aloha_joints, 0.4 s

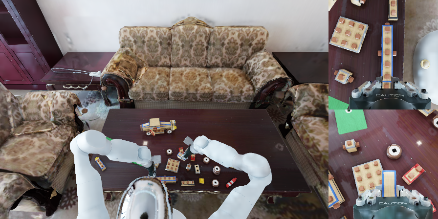R joints 32 47 -88 83 74 -34 -22, 563 -145 103, 21 35 -91, 84 -55 -1, 31. L joints -55 -73 117 -101 -84 25 16, 414 49 96, 0 -19 -98, -100 -4 1, 19. Camera -81 -59 1262, 70 4 -71, 3 -100 -3
[-0.960, -1.273, 2.048, -1.766, -1.469, 0.435, 0.288, 0.19, 0.559, 0.819, -1.534, 1.446, 1.285, -0.602, -0.376, 0.31]

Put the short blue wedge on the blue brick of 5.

[-0.969, -1.285, 2.066, -1.769, -1.479, 0.413, 0.282, 0.19, 0.639, 0.793, -1.687, 1.588, 0.972, -0.245, -0.654, 0.00]
